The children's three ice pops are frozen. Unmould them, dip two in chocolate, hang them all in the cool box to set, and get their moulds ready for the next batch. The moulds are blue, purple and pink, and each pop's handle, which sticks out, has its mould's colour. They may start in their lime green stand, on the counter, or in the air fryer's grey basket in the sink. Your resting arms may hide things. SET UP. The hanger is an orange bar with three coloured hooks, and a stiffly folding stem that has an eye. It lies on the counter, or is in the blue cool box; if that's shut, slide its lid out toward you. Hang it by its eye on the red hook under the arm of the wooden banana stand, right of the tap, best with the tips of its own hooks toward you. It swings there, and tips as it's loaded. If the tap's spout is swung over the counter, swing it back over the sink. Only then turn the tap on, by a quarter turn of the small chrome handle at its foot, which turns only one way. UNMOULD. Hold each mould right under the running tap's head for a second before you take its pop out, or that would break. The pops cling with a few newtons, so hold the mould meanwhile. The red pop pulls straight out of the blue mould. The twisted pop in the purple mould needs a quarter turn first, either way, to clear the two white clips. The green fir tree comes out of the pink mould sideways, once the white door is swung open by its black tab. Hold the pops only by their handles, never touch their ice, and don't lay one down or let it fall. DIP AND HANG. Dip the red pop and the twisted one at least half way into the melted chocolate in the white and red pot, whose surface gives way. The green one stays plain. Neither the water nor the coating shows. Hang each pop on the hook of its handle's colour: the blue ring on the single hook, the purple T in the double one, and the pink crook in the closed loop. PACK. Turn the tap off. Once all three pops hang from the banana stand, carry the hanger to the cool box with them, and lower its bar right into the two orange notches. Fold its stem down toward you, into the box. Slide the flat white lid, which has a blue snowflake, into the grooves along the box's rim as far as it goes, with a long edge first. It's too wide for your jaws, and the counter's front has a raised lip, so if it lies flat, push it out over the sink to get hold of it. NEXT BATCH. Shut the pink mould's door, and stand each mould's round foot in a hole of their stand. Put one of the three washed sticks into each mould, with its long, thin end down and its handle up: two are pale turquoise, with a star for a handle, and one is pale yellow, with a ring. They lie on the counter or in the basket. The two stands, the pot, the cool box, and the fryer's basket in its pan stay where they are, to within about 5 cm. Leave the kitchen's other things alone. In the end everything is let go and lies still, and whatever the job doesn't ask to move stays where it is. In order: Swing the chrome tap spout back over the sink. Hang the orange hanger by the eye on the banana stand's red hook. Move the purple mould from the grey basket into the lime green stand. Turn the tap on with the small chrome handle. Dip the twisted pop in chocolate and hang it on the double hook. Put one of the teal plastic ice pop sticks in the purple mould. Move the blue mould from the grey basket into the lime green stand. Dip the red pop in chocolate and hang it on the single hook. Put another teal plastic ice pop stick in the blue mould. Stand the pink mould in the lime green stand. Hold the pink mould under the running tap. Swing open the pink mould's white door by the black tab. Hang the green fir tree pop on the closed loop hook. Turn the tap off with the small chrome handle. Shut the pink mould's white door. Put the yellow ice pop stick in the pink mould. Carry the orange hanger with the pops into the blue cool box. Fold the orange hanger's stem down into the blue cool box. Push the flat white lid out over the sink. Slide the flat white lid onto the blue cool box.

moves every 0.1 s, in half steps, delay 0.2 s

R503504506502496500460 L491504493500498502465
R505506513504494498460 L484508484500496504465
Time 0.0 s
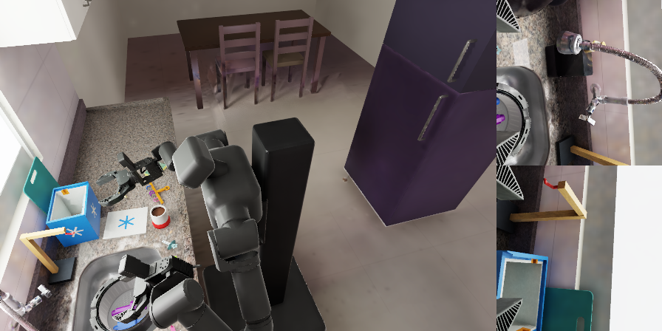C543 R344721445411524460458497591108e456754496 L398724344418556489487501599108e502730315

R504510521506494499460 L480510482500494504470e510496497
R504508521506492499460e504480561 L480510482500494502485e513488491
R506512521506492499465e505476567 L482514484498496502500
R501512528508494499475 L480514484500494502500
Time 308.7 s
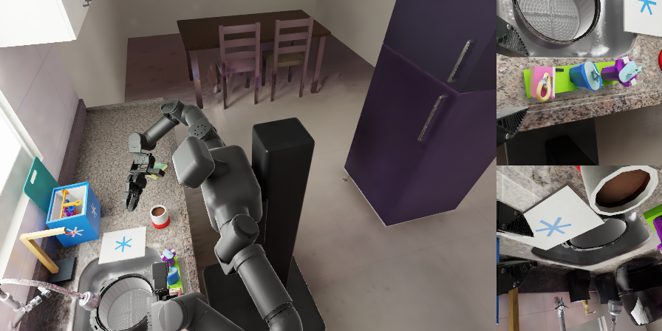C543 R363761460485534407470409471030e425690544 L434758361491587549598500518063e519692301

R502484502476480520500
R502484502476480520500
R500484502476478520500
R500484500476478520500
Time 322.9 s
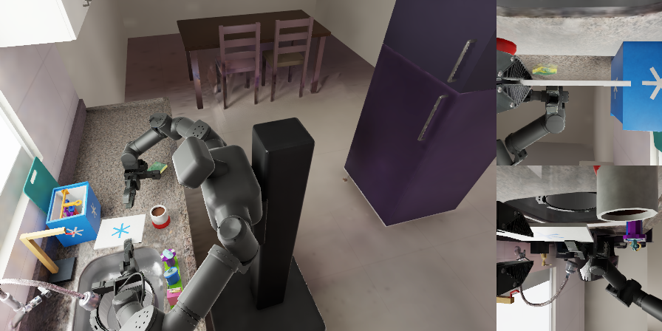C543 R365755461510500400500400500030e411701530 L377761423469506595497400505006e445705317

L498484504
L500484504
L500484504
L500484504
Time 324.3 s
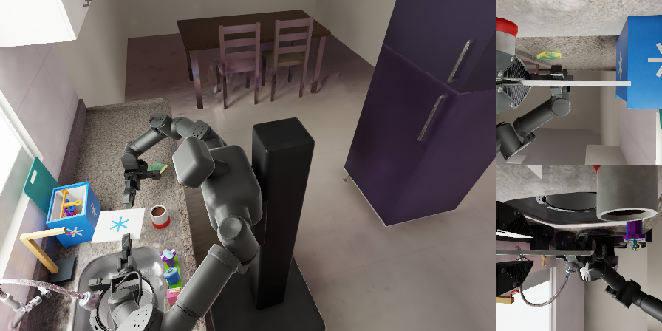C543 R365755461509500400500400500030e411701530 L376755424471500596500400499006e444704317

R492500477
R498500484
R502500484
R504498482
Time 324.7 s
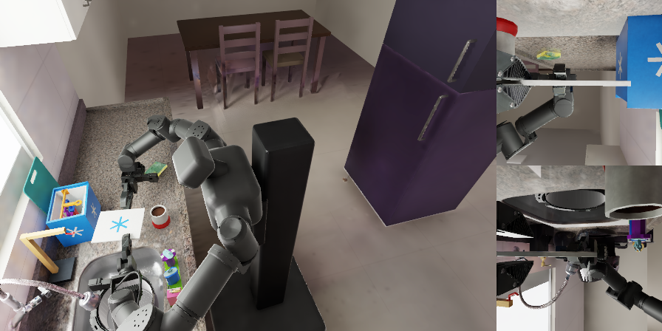C543 R363755456510500401500400500030e409702528 L376755424471500596500400499006e444704317

R504500484
R502500484
R504500482
R503500488
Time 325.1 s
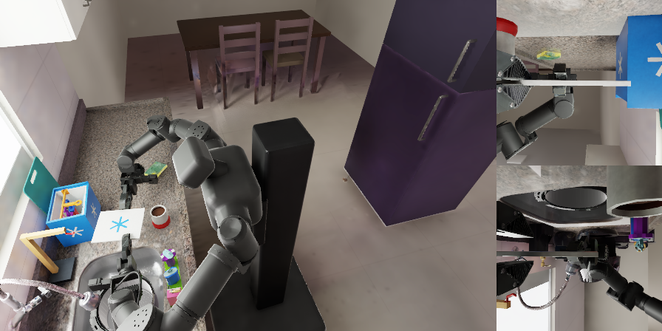C543 R363755453510500401500400500030e409702528 L376755424471500596500400499006e444704317

R502500496498498500470
R500500498500498500470
R500502498500498500480
R500500498500500500495
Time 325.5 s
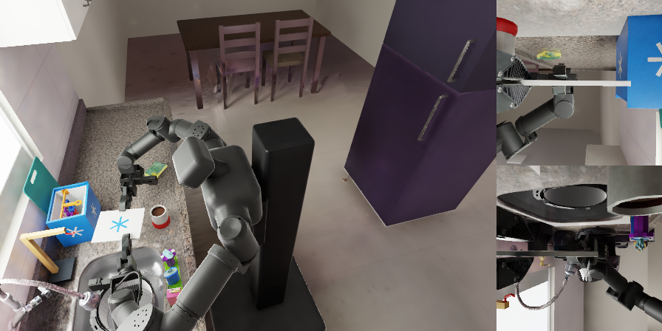C543 R364755452511500401500400500013e409703527 L376755424471499596500400499006e444704317

R502502498500500500495
R502502500500500500495
hold
hold
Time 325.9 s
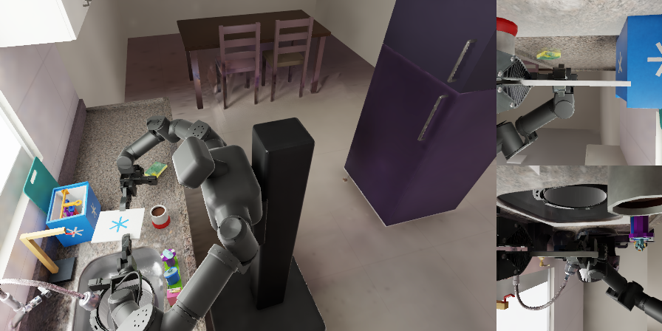C543 R364755451511500401500400500006e409703527 L376755423471500596500400499006e444704317

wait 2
L500500500500500500527
L500500500500500500527
L500502500500500500522
R498496498 L500504500498502500509
R498496498 L500504500
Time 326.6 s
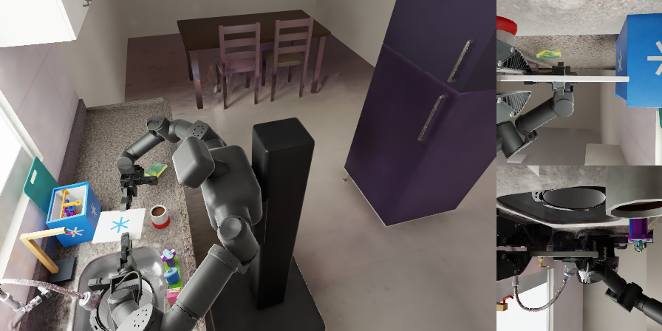C543 R364756452511500401500400500006e409703527 L376754424471499596500400499027e444704317

R498496498 L500504498
R498496500 L502506498
R498496500 L500504498
hold
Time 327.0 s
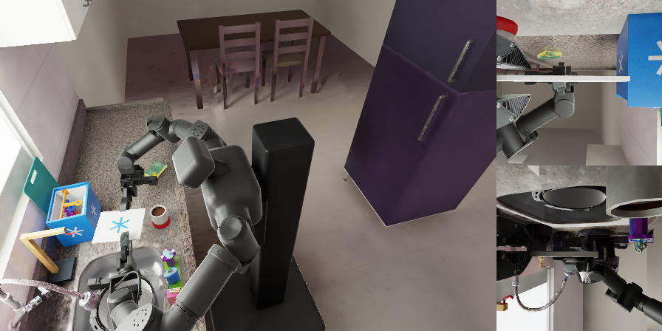C543 R364756451511500401500400500006e409703527 L376754424472499596500400499032e444704317

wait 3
R497498528
R494498556
R497500562502508500495
R502496553502516500495
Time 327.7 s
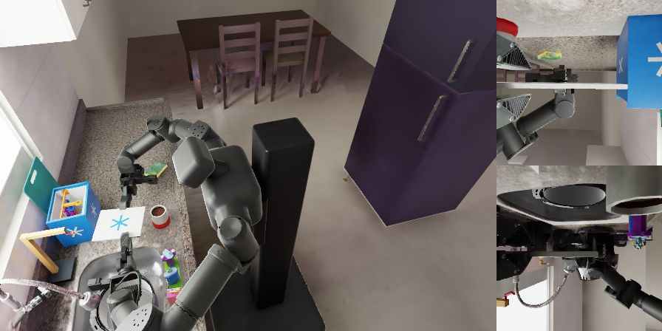C543 R364754455511499401500400501006e410702528 L376755423472500596500400500032e444704317

R516490542502528498495
R525488533500536498495
R534488536500538498495
R537490532502538498495
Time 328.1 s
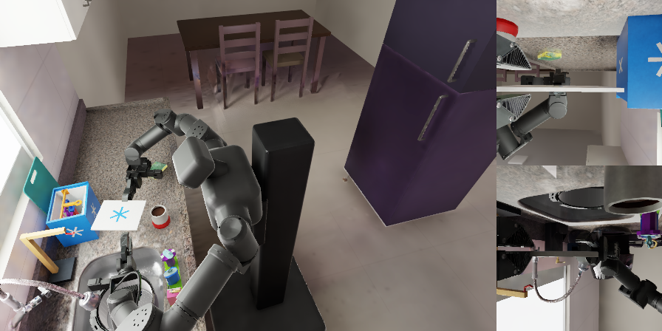C543 R364752464496499400501400501006e418698537 L376755423472500596500400500032e444704317

R537490530502538498495
R539490530500538496495
R535490528500538496495
R533492526502538496495
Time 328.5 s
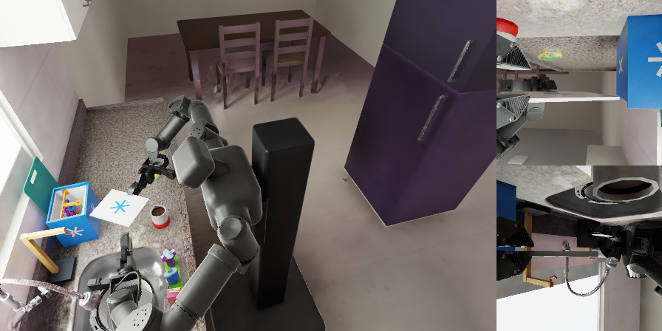C543 R367749469470499404502400501006e434687548 L376755423472500596500400500032e444704317

R526492521500538496495
R520494518500538496495
R511496511500538498495
R505498507500538498495e508482501
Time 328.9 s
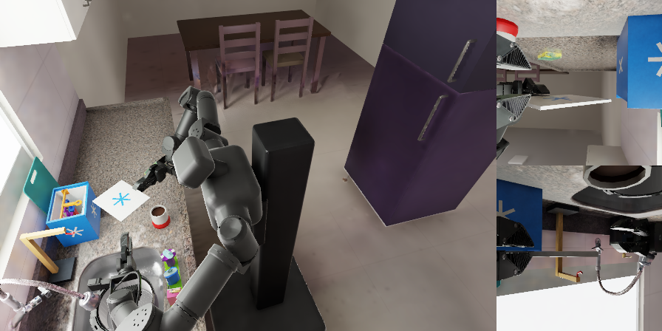C543 R372745474444499417501400501006e446676553 L376755423472500596500400500032e444704317

R496500500500538496495e494496499
R492500495498536496495
R487500491498532498495
R487500489498528500495
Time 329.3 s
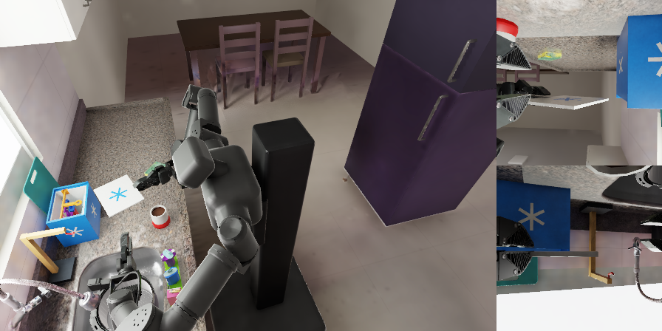C543 R370744477420499440501400500006e448674553 L376755423472500596500400500032e444704317

R487498489498522500495
R495498489498510500495
R495496491500510500495
R490498497500516500495
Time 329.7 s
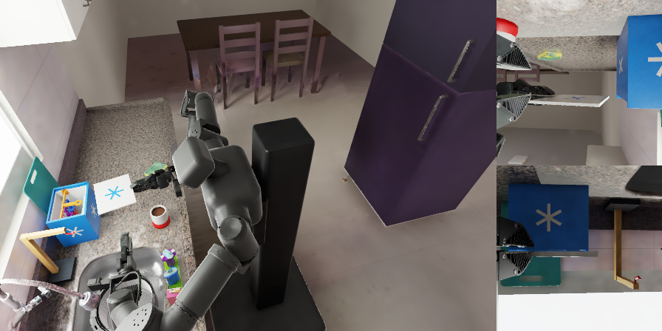C543 R367744477410500456500400500006e444680552 L376755423472500596500400500032e444704317

R489496489498518502495
R489498491500518502495
R495496489500508500495
R499494490
